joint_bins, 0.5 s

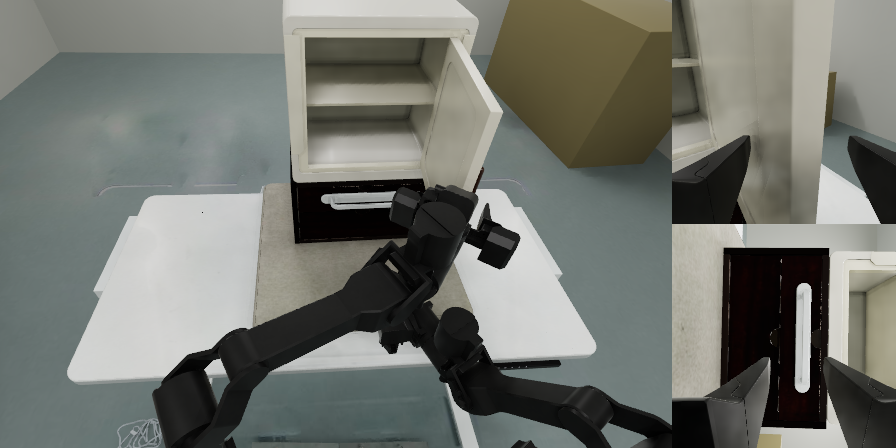R joints 34 77 19 55 7 -90, 330 -57 177, 90 44 -4, 3 2 100, 34. L joints -58 95 86 8 -25 0, 338 -147 390, 84 -54 0, -54 -84 0, 62. Camera -101 74 778, 70 -2 -71, 0 -100 3

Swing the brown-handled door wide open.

128 128 128 128 128 128 106 125 133 134 127 127 128 186
